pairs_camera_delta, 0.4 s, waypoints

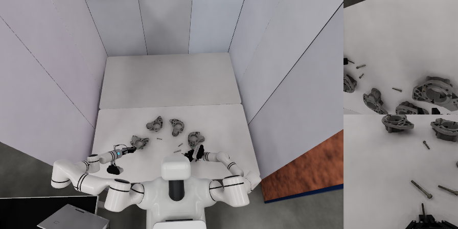R 103 293 1406, -65 10 75, 39 -81 44, 6. L -256 227 1297, 47 -7 88, -88 -1 47, 19. Camera 1386, -1 -48 -88

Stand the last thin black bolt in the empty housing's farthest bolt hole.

R: position x=-5 y=-60 z=-24 rotation rx=+11.2 ry=+2.2 rz=-12.1 grip=-6 | L: position x=+0 y=+0 z=+0 grip=+1
